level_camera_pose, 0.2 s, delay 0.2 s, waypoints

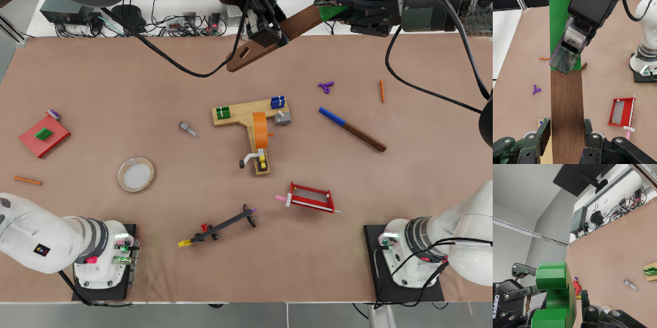R 123 273 364, -75 45 48, 58 80 16, 29. L 53 310 362, 56 81 16, 11 12 -99, 39. Camera 934, -1 94 35, 100 1 0
R531568341425545548558580516029 L513578341556581516511512401039

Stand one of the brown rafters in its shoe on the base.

R531568341425546548558580515000 L513578341556581516511512401000
